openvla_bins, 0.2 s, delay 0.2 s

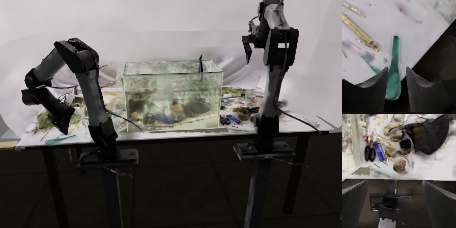R 393 -245 1238, -6 62 78, 99 -4 10, 87. L -458 71 1165, 37 67 65, 69 27 -67, 29. Camera 578, 0 -91 -40

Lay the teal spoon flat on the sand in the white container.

128 128 128 128 128 128 255 127 131 131 128 128 128 82
